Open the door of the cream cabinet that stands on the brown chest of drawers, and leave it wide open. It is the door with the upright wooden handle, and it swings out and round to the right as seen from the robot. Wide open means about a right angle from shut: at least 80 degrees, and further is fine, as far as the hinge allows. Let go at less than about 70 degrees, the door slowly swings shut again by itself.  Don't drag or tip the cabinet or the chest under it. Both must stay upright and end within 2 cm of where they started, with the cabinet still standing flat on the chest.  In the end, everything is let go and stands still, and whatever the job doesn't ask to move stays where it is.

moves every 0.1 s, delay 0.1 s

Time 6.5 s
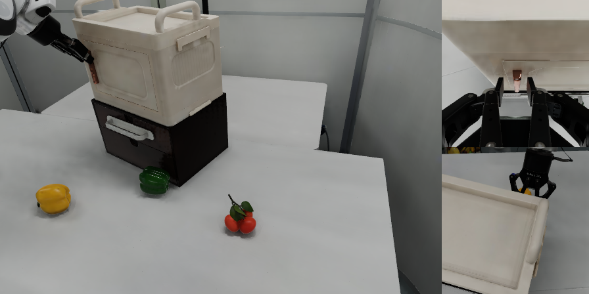C534 R399579485538577552581500441036e364551333

hold
hold
R500500499500500500464
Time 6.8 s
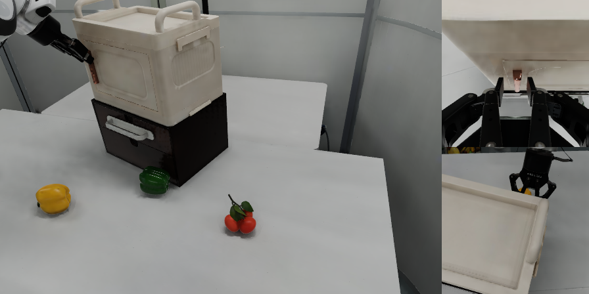C534 R399579485538577552581500442036e364551333

R499500498500500500464
R499500498500500500465
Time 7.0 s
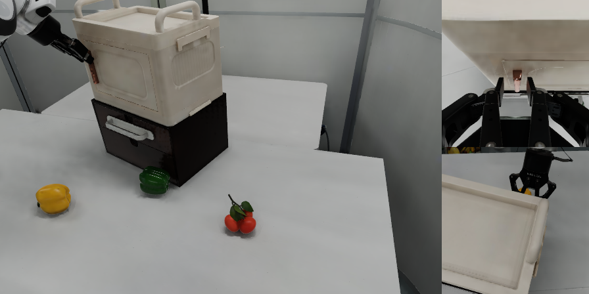C534 R399579485538577552581500442028e364551333

R499500497500499500481
R495500493500497500492
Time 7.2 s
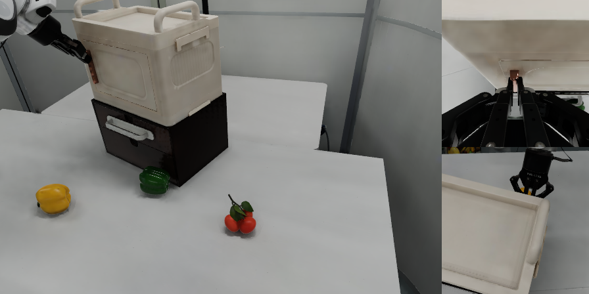C534 R400579485538577552581500441009e365551333

R492500489500494500492
R485500476500487500492
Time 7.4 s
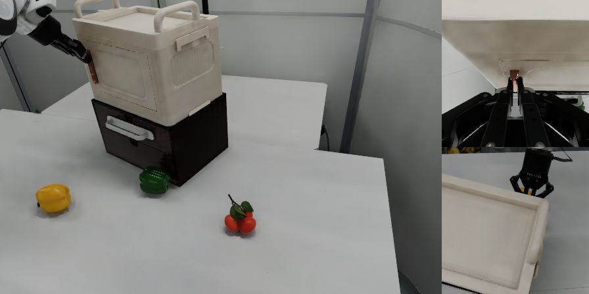C534 R400579485538577552581500442009e365551333

R478500464500481500492
R478500464501483500492
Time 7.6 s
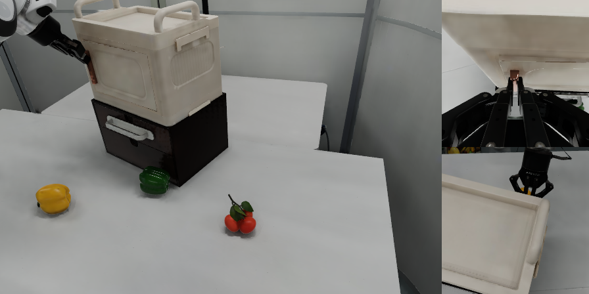C534 R399579484535577553584499446009e365549330

R476500455501482500492
R476500450501480500492
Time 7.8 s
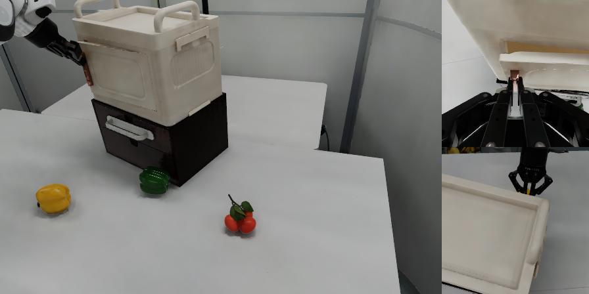C534 R397579480530578556589500454009e365545325

R480500455502483500492
R483500451502482499492
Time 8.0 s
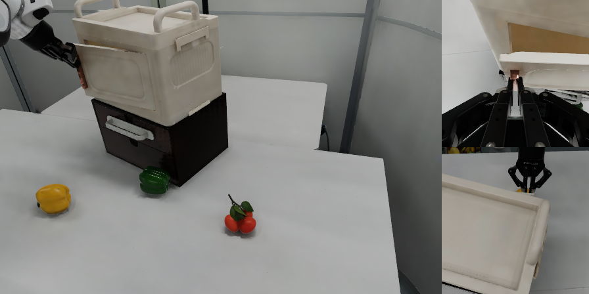C534 R394578475524578558593500462009e365541319

R485500447502480499492
R488500454502484499492
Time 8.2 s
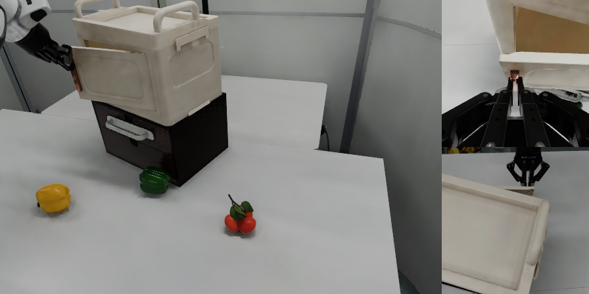C534 R392578470518578560596500471009e365538313

R490500450503483499492
R492500447503481499492
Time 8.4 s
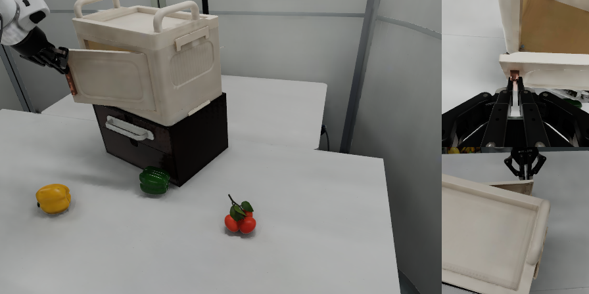C534 R391578464512578561598501480009e364535307

R494500455503485499492
R497500452503484499492
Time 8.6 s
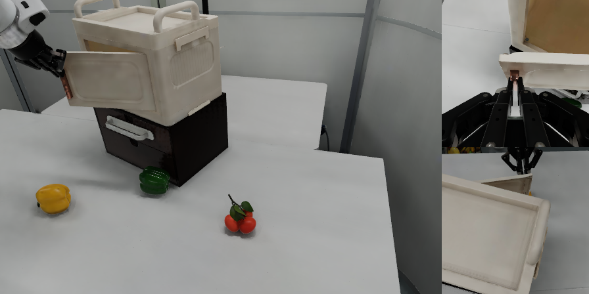C534 R390578458505578562599501490009e363533302

R499500449503483499492
R501500456503486499492
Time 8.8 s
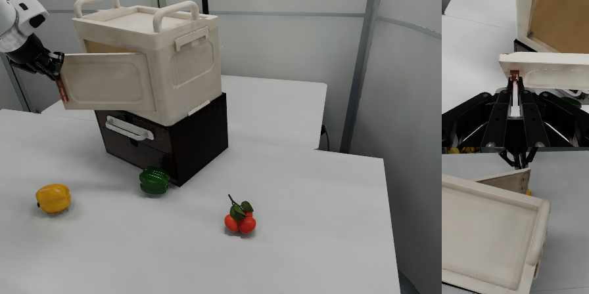C534 R389578453500578563600501498009e361532297

R504500452502484498492
R507500449502483499492
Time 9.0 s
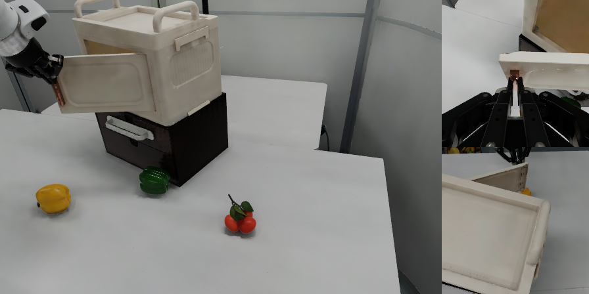C534 R389578448495577563600501507009e360531292

R506501455501486499492
R510501453501484499492
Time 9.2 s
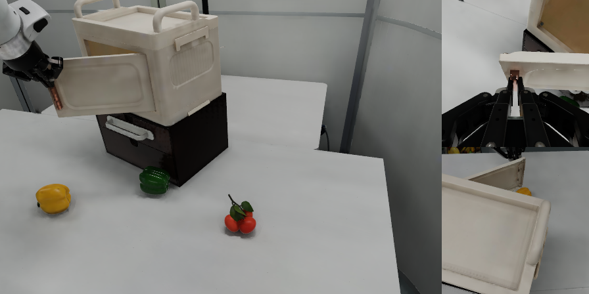C534 R390578442489577562599501516009e360530288

R513501451501483499492
R511501458501486500492
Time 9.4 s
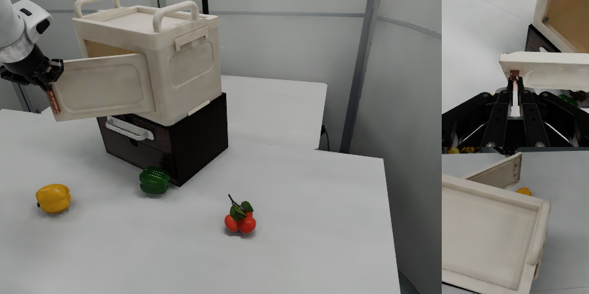C534 R391578437484578561597501525009e360530285

R515501457502485500492
R518501455502483500492
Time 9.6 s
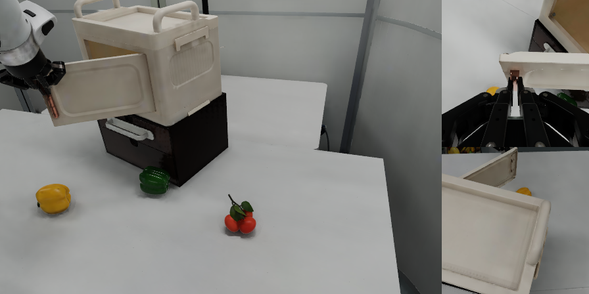C534 R393578431479578559594501533009e360530282

R516501462502486500492
R519501461502485500492
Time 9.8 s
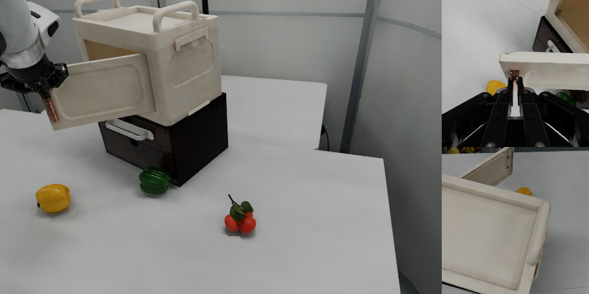C534 R395578426473578557591500542009e360530280

R522501460501484501492
R519501467501487501492
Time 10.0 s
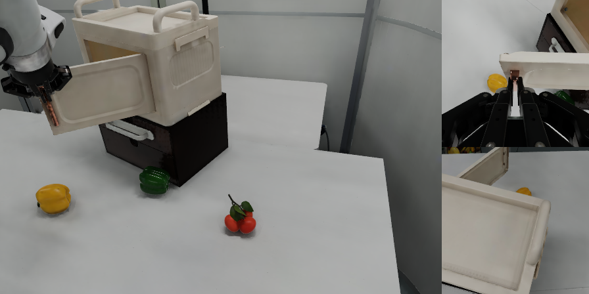C534 R398578421469577555587500550009e361530279

R523501466500485501492
R525501467500484501492
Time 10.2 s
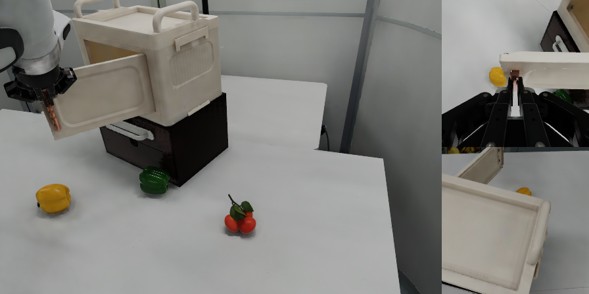C534 R401578416464577553582499557009e362530278

R523501472500487501492
R525501477500488501492
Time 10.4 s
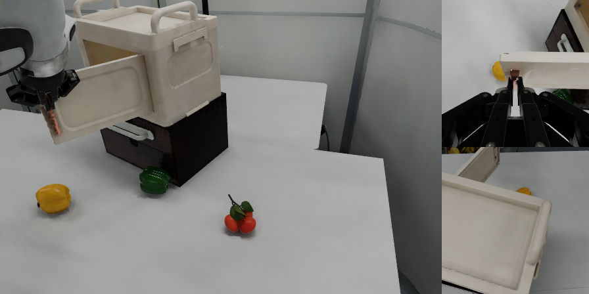C534 R404578411460577549577499564009e363530278

R525501481499489501492
R524501483499490501492
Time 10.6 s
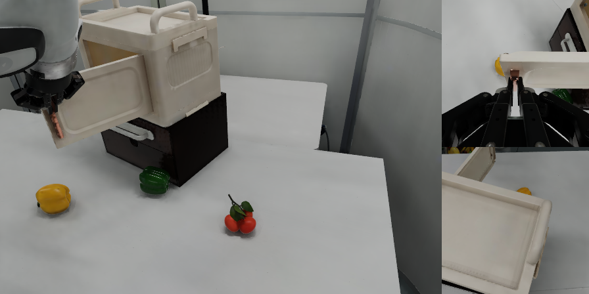C534 R407578407456577547572499569009e365530279

R523501486499491501492
R520501489499493501492
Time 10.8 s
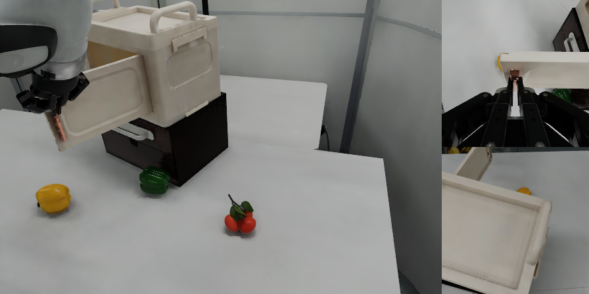C534 R410578405454577544568499574009e366530281

R518501491499495501492
R516501493499496501492
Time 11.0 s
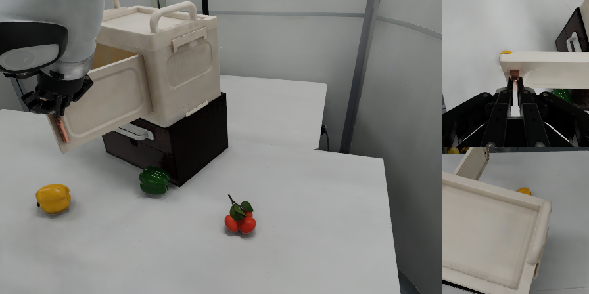C534 R412578403452577542564499577009e367530283

R515501494499497501492
R515501494499497501492
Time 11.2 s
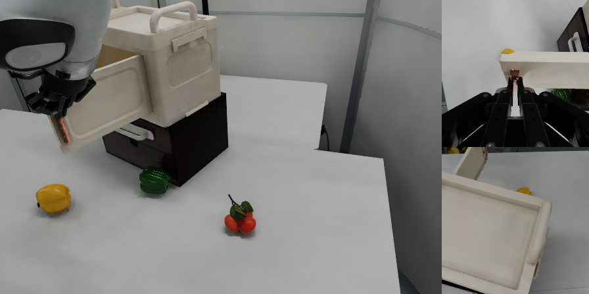C534 R413578402450577540562499578009e368531285

R513501496
R513501496499499501492
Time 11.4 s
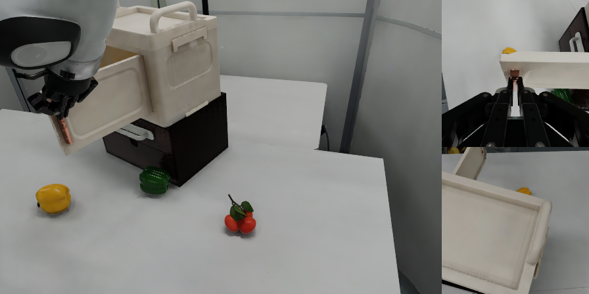C534 R414578401449577539560499580009e369531286

R513501497499499501492
R512501498
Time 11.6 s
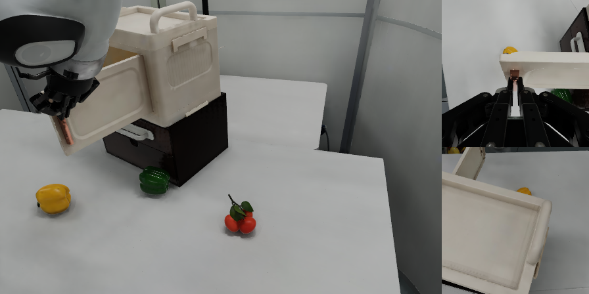C534 R415578401449577538559499581009e369531287

R510501498
R509501499
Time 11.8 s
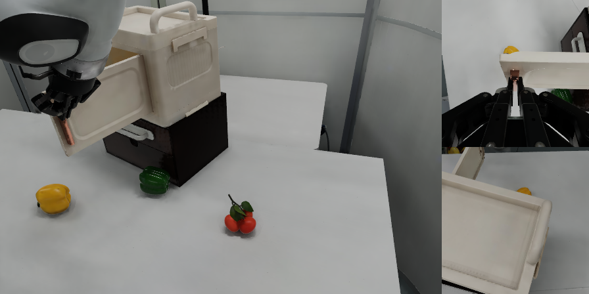C534 R415578401448577537557499582009e370531288

R509501500
R509501500
